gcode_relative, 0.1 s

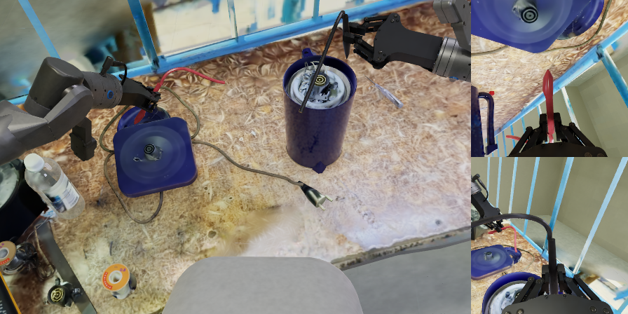R 586 -95 318, 35 94 0, 90 -34 28, 11. L 558 261 196, 62 -24 -75, 55 81 20, 10. Camera -4 -9 845, 54 13 -83, 9 -99 -9

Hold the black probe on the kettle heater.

T1 G91 G1 X1.0 Y1.9 Z0.9 A0.5 B0.3 C-0.3 S0.0
T2 G91 G1 X0.0 Y0.1 Z0.8 A0.0 B0.0 C0.0 S0.0
